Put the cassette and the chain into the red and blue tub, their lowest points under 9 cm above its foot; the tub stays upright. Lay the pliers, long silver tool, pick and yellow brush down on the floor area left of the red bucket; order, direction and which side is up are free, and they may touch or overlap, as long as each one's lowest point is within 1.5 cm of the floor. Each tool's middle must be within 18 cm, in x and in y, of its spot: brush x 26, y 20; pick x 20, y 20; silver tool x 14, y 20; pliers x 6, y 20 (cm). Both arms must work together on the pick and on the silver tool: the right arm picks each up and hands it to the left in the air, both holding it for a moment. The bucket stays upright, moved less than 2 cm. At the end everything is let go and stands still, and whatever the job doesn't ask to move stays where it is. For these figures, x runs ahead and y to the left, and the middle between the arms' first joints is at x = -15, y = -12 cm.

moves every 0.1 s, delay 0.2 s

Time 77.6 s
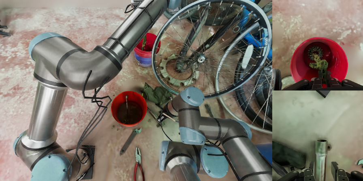C564 R541673290483599498423486438038 L521621414506600506494495600010

L500514500
L500516500
L500513500
L500515500
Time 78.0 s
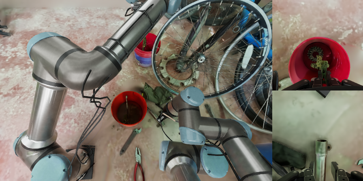C564 R541673290483599498423486438038 L521625415506600506494495600010

L500516500
L500513500
L500514500
L500516500
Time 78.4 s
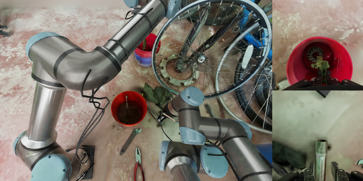C564 R541673290483599498423486438038 L521629415506600506494495600010

L499512500
L499515500
L499516500
L500513500
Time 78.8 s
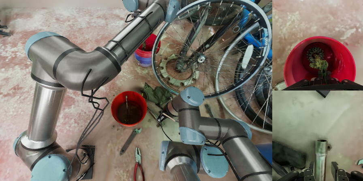C564 R541673290483599498423486438038 L521633415506600506494495600010

L500515500
L499517500
L500513500
L500515500
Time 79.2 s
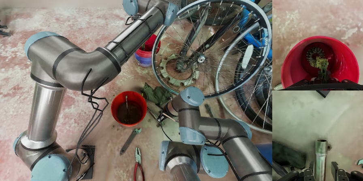C564 R541673290483599498423486438038 L521637415506600506494494600010

L500517501
L500514501
L500516501
L499519500
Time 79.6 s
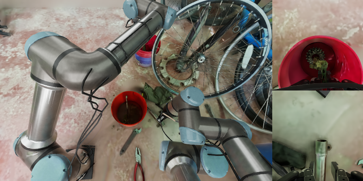C564 R541673290483599498423486438038 L521641415506600506494494600010

L499516500
L499518500
L499520500
L499517500
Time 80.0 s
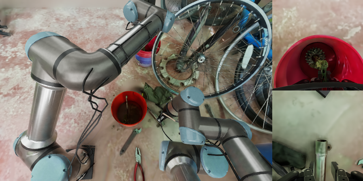C564 R541673290483599498423486438038 L521645415506600506494494600010

L499518501
L500520501
L499516501
L499518501
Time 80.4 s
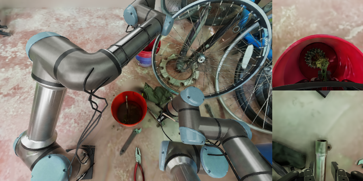C564 R541673290483599498423486438038 L521649415506600506494494600010

L499520500
L499516500
L499518500
L499520501
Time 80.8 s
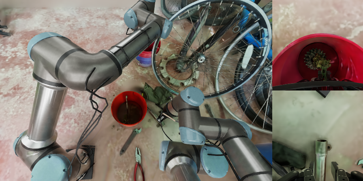C564 R541673290483599498423486438038 L521653415506600506494494600010

L499517500
L499519500
L498523499
L499517500
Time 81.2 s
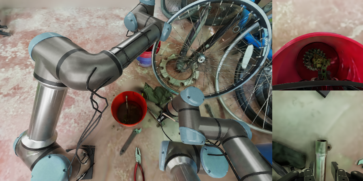C564 R541673290483599498423486438038 L521656415506600506494494600010

L499518500
L499518501
L499519500
L499519500
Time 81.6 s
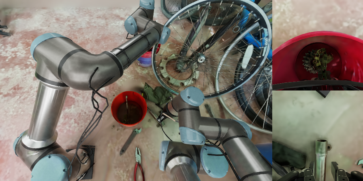C564 R541673290483599498423486438038 L521660415506600506494494600010

L499518500
L498517499
L498513499
L497511499
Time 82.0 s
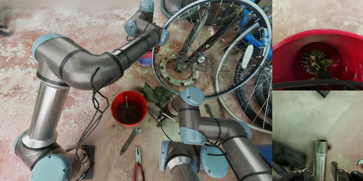C564 R541673290483599498423486438038 L522663416507600507494493600010

L497510498499500501524
L496510498499500501524
L496510498499500501524
L496509498499500502524
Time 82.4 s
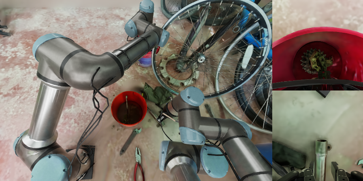C564 R541673290483599498423486438038 L522664416507599508494493600010

L497505499499500501516
L498501500
L498498500
L499495500
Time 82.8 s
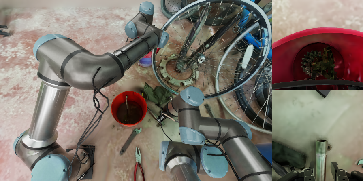C564 R541673290483599498423486438038 L521666415506600507495494600033

L499489500
L500483500
L500479500
L500474500
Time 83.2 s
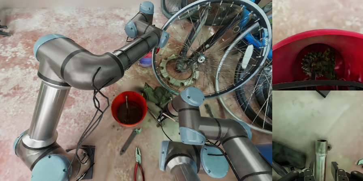C564 R541673290483599498423486438038 L521665415505600506495495600034

L500472500
L500472500
L500471500
L500471500
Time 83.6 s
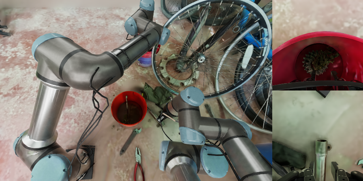C564 R541673290483599498423486438038 L521660415505600506495495600034

L500471500
L500471500
L500471500501500499516
L500471500501500499516
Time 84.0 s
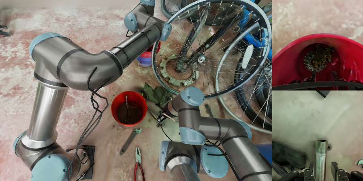C564 R541673290483599498423486438038 L521654415505600506495495600034

L500471500501500499516
L500471500501500500516
L500471500
L501471500
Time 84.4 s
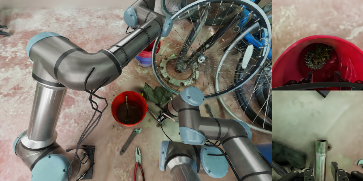C564 R541673290483599498423486438038 L521648415506600506495494600050

L501471500
L501471499
L501474499
L501477499
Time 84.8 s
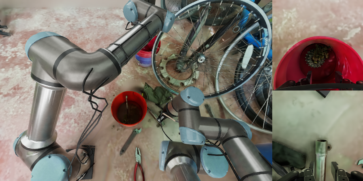C564 R541673290483599498423486438038 L520642415505600506495494600050

L501483499
L501488499
L501491500
L502493500
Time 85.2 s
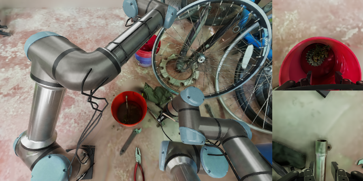C564 R541673290483599498423486438038 L520638415505600506495494600050

L502494500
L502495500
L501497500
L501498500
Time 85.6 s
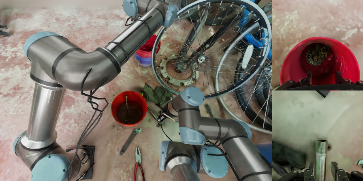C564 R541673290483599498423486438038 L521637415505600506495494600050

hold
hold
hold
hold
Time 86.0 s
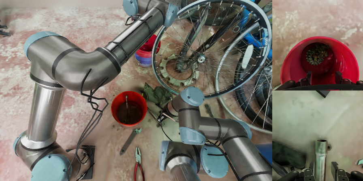C564 R541673290483599498423486438038 L521637415505600507495494600050

hold
R500503500
R499506500
R499512500
R498517500
R497521500
R497523500
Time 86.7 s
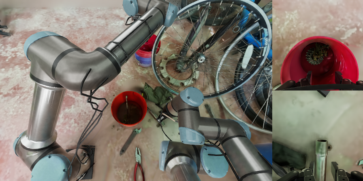C564 R540674290484599498423486438038 L521636415506600507495493600050

R496523500
R496522500
R497520500
R497517500
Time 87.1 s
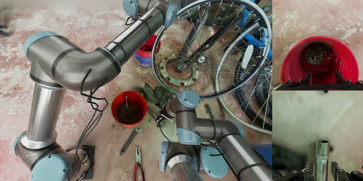C564 R540680290484599498423486438038 L521637415506600507495493600050

R498514499
R498511499
R498508499
R499505500
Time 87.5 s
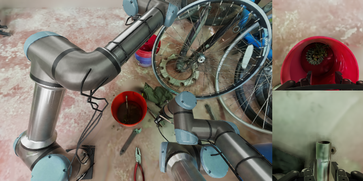C564 R539684290484599498423486438038 L521637415506600507495494600050

R499503500
hold
R499500500500500500463
R499500500500500500463
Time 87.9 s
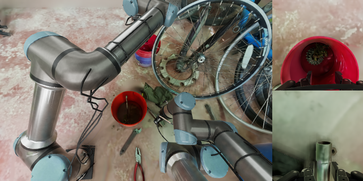C564 R539685290484599498423486438038 L521637415506600507495494600050

R500500500500500500463
hold
R501497500500500500474
R501494500500500500474
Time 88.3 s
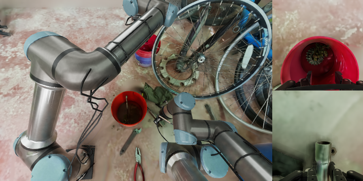C564 R539685290484599498423486438027 L521637415506600507495494600050

R501489501500500500474
R501484503
R499481504
R498479505
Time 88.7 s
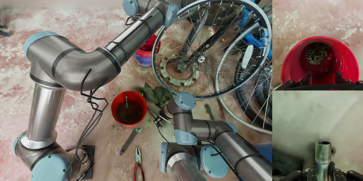C564 R539683290484599498423486438027 L521637415506600507495494600050

R496479506
R494478507
R494481506
R495484506
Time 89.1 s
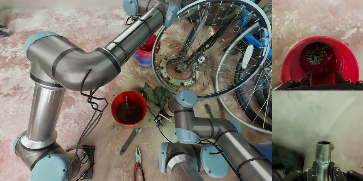C564 R538679291484599498423486438027 L521637415506600507495494600050

R496488504
R498492503
R499495502
R499497501
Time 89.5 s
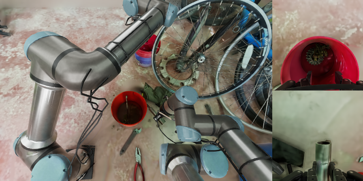C564 R537675293484599498423486438027 L521637415506600507495494600050

hold
hold
hold
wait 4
L499498497499500499500
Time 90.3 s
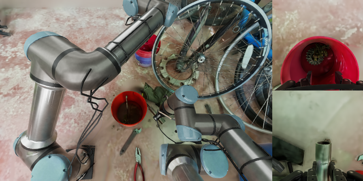C564 R537674293484599498423486438027 L521637415506600507495494600050

L497495491499501498500
L493491481498502496500
L488485469498504494500
L483480456497506492500
L477478442496508490500
L472477429496510488500
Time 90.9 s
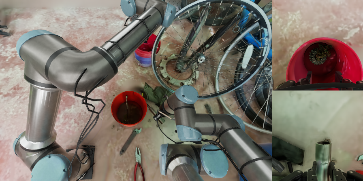C564 R537674293484599498423486438027 L519635410509599505497496600050

L467478418496511486500
L463481409496511485500
L460485403496512484500
L458490399497511485500
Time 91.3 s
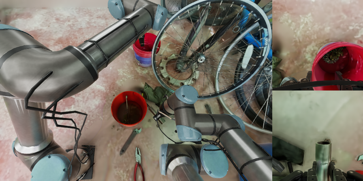C564 R537674293484599498423486438027 L513629393519598500505499600050

L458495400497511485500
L460499404498510486500
L464503414498509487500
L470504427499508490500
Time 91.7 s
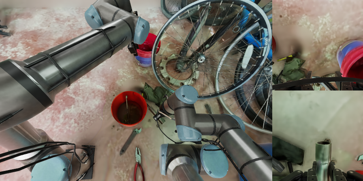C564 R537674293484599498423486438027 L503627369531595495514501599050

L478504446499506492500
L486503465500504495500
L492502479500502497500
L495501489
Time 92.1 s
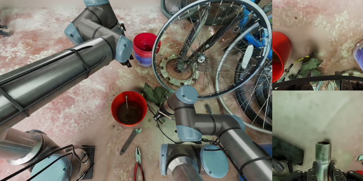C564 R537674293484599498423486438027 L496628353539592492520500598050

L497500494
L498500497
hold
hold
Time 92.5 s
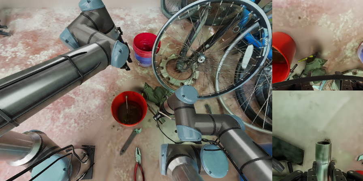C564 R537674293484599498423486438027 L495628350540591492521500598050

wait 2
R498495508501497501490
R490480528503490503490
R478460557507480506490
R463440589512470509490
